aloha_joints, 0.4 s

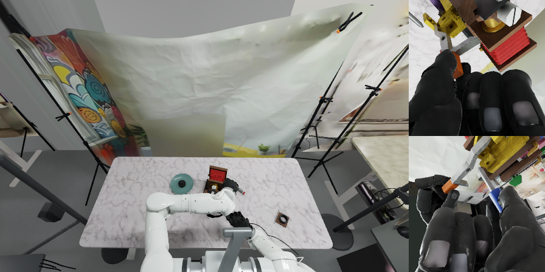R joints -94 -50 47 -84 -89 30 -77, 343 -84 188, 55 80 -24, -7 -24 -97, 12, tips 25 -142 204, 33 -147 186, 12 -122 113, 25 -126 115, 25 -115 98. L joints 14 -75 -2 -108 52 39 -63, 428 -100 271, -3 -8 -100, 97 -23 -1, 14, tips -8 155 186, 2 164 189, -9 130 109, -4 127 98, 8 126 85. Camera -88 66 1320, 69 -1 -73, -1 -100 1
[0.245, -1.301, -0.043, -1.879, 0.907, 0.688, -1.105, 0.15, -0.008, 0.155, 0.186, 0.002, 0.164, 0.189, -0.009, 0.130, 0.109, -0.004, 0.127, 0.098, 0.008, 0.126, 0.085, -1.638, -0.876, 0.812, -1.473, -1.548, 0.531, -1.336, 0.13, 0.025, -0.142, 0.204, 0.033, -0.147, 0.186, 0.012, -0.122, 0.113, 0.025, -0.126, 0.115, 0.025, -0.115, 0.098]

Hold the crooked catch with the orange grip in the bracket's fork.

[0.267, -1.276, -0.039, -1.887, 0.913, 0.681, -1.083, 0.00, -0.008, 0.155, 0.186, 0.002, 0.165, 0.190, -0.009, 0.130, 0.109, -0.004, 0.127, 0.098, 0.008, 0.126, 0.085, -1.638, -0.876, 0.812, -1.473, -1.548, 0.531, -1.336, 0.00, 0.025, -0.142, 0.204, 0.033, -0.147, 0.186, 0.012, -0.122, 0.113, 0.025, -0.126, 0.115, 0.025, -0.115, 0.098]
